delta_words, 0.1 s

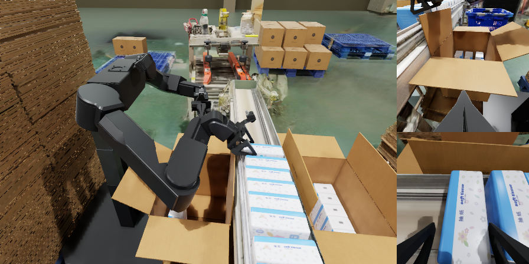R 193 501 634, 81 58 -10, -9 -5 -100, 72. L 16 573 963, 2 26 -97, -100 0 -2, 0. Camera 933, 0 56 83, 100 0 0

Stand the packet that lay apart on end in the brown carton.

R right 7 down 5 near 2 cw 1 tipleft 1 L right 0
